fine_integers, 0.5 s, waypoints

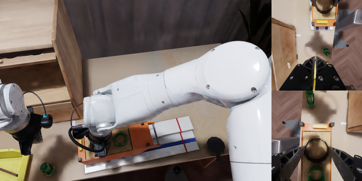R 342 84 111, -1 21 -98, 100 8 1, 70. L 356 274 169, 0 0 -100, -100 -8 0, 0. Camera 88 -12 817, 54 -8 -84, -14 -99 0
34179,8353,11108,-20200,-21947,-2197,6995,35605,27431,16880,-23042,21297,40,0

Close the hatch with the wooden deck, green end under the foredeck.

34190,8340,11009,-20200,-21947,-2197,8015,35606,27454,16867,-23034,21304,38,0
